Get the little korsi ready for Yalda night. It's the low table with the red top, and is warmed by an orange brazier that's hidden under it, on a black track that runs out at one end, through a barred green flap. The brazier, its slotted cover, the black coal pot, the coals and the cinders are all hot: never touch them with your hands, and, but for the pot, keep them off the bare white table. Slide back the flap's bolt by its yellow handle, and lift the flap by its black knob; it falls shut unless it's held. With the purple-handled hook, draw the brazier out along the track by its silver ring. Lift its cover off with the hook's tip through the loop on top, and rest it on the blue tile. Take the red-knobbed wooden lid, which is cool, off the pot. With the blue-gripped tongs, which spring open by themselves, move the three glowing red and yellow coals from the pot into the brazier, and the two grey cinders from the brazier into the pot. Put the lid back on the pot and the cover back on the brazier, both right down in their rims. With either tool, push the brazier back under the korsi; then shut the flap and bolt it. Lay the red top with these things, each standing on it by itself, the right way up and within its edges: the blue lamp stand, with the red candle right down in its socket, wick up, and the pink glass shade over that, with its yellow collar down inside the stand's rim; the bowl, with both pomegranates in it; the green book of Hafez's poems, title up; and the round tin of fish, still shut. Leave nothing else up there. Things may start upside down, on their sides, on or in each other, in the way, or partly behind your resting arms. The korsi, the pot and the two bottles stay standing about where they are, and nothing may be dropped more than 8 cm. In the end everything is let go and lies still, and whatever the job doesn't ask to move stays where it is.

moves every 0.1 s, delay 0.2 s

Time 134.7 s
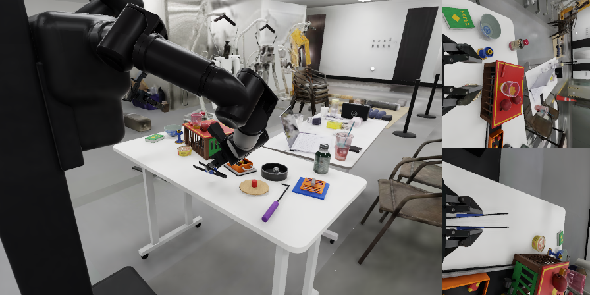C521 R484620506451566557572494569029e504530408 L422571585568557545555500416042e308497560

R497508499499502503500
R498508499
R498508500
R497509499
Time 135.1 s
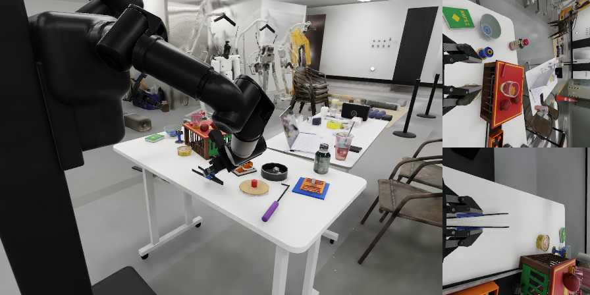C521 R483624505450564558575498566029e503534408 L422571585568557545555500416042e308497560

R498509499
R498508499
R498507499
R497506499
